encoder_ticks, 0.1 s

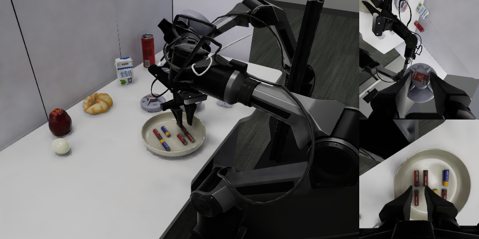R joints 45 125 -89 16 63 -112, 245 29 56, -22 16 -96, 50 86 3, 26. L joints -3 41 -42 -76 56 -58, 184 120 383, 52 -84 -17, 69 29 66, 42. Camera -159 683 651, 43 -67 -60, -84 -54 -1
2559,3472,1030,2234,2764,773,26,2019,2518,1575,1188,2689,1385,42

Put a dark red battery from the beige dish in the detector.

2564,3480,1035,2225,2769,772,25,2019,2518,1575,1188,2689,1384,20
